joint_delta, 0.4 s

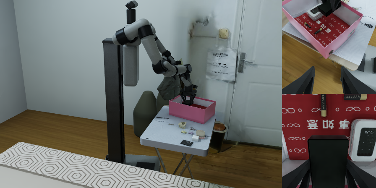R joints -25 9 -58 -84 9 76 -18, 433 20 111, 3 9 -100, 87 -49 -1, 49. L joints 9 96 -26 -108 35 -28 -42, 359 283 207, 22 -75 -62, -96 -28 -1, 39. Torso joints 706. Base. Camera 300 -1828 837, -10 93 -34, 99 11 0

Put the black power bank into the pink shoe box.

R523471499592463427496488 L500500500500500500500501 B500500500
